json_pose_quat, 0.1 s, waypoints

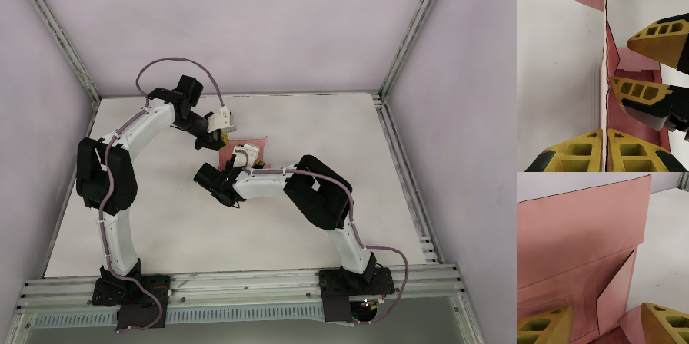R 356 -30 114, 86 -39 -33, -43 -90 -4, 43. L 381 49 167, 1 -65 -76, -100 -2 0, 1. Camera -179 -23 900, 53 -3 -85, -4 -100 1
{"right": {"position": [0.356, -0.030, 0.114], "rotation": [0.112, 0.792, -0.188, 0.570], "gripper": 0.043}, "left": {"position": [0.381, 0.049, 0.167], "rotation": [0.244, 0.669, -0.657, 0.246], "gripper": 0.001}}

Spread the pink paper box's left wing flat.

{"right": {"position": [0.358, -0.040, 0.106], "rotation": [0.117, 0.800, -0.178, 0.561], "gripper": 0.044}, "left": {"rotation": [0.243, 0.668, -0.658, 0.247], "gripper": 0.000}}
